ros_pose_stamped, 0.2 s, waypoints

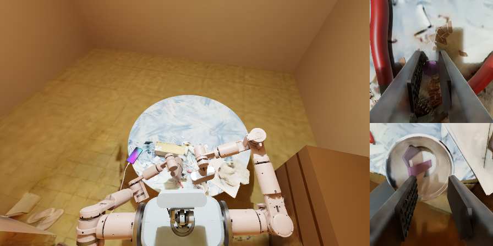R 263 -141 185, 2 -9 -100, 25 -96 9, 31. L 369 1 15, -6 -25 -97, -97 23 0, 16. Camera -69 -9 1258, 62 -1 -78, -2 -100 0
right_pose: {position: {x: 0.2633, y: -0.1410, z: 0.1849}, orientation: {x: 0.991, y: 0.128, z: 0.005, w: 0.046}}
right_gripper: {position: 0.0307}
left_pose: {position: {x: 0.3686, y: 0.0014, z: 0.0150}, orientation: {x: 0.615, y: -0.777, z: 0.081, w: 0.104}}
left_gripper: {position: 0.0162}

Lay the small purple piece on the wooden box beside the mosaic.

right_pose: {position: {x: 0.2633, y: -0.1410, z: 0.1849}, orientation: {x: 0.991, y: 0.127, z: 0.004, w: 0.046}}
right_gripper: {position: 0.0305}
left_pose: {position: {x: 0.3733, y: 0.0059, z: 0.0338}, orientation: {x: 0.615, y: -0.777, z: 0.081, w: 0.104}}
left_gripper: {position: 0.0000}
